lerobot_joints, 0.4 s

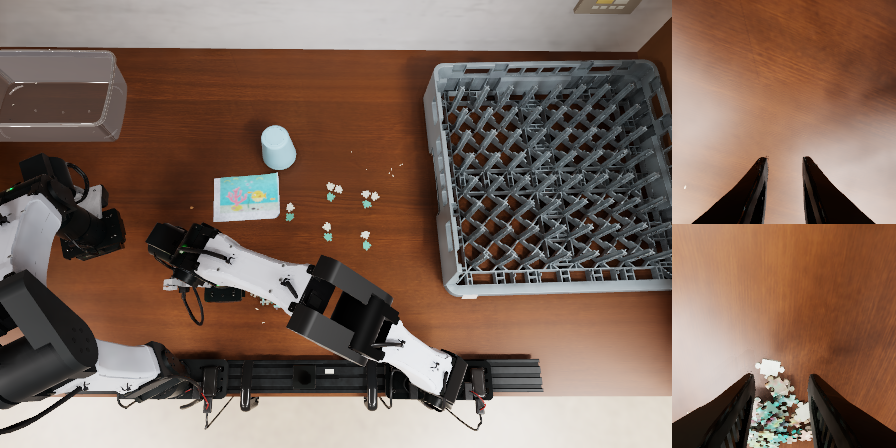R joints 66 130 103 -62 1 -27, 185 149 33, 1 1 -100, 100 4 1, 35. L joints 27 94 61 -57 -1 7, 245 378 71, 0 1 -100, 35 -94 -1, 24. Camera 32 -45 885, 30 -1 -95, 0 -100 1
{"right_j1.pos": 65.9, "right_j2.pos": 129.6, "right_j3.pos": 102.7, "right_j4.pos": -62.4, "right_j5.pos": 0.8, "right_j6.pos": -27.3, "right_grip.pos": 38, "left_j1.pos": 27.4, "left_j2.pos": 93.9, "left_j3.pos": 60.9, "left_j4.pos": -57.0, "left_j5.pos": -1.4, "left_j6.pos": 6.6, "left_grip.pos": 25}

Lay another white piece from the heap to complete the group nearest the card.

{"right_j1.pos": 66.5, "right_j2.pos": 130.0, "right_j3.pos": 102.4, "right_j4.pos": -62.9, "right_j5.pos": 0.6, "right_j6.pos": -26.6, "right_grip.pos": 38, "left_j1.pos": 27.4, "left_j2.pos": 93.9, "left_j3.pos": 60.9, "left_j4.pos": -57.0, "left_j5.pos": -1.4, "left_j6.pos": 6.6, "left_grip.pos": 25}
